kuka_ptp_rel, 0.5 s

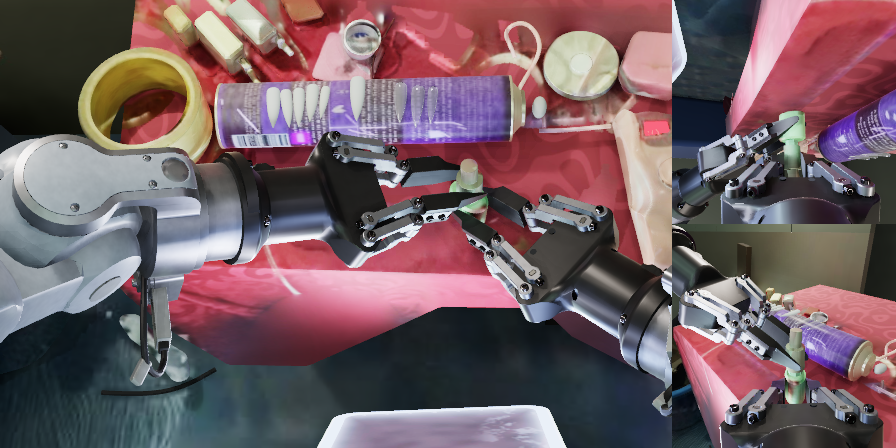R joints -47 69 3 79 14 -14 -31, 589 -20 15, 62 67 -40, 73 -68 0, 22. L joints -17 -59 97 -66 97 21 -27, 587 -22 52, 29 -84 -45, 94 33 -1, 18. Camera 299 2 704, 37 10 -93, 4 -99 -10

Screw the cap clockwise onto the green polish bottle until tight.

R: PTP_REL {A1 0.00, A2 0.00, A3 0.00, A4 0.00, A5 0.00, A6 0.00, A7 -0.11}
R: GRIP(0.0)
L: PTP_REL {A1 0.03, A2 0.00, A3 -0.05, A4 0.08, A5 0.03, A6 0.00, A7 0.01}
L: GRIP(41.8)
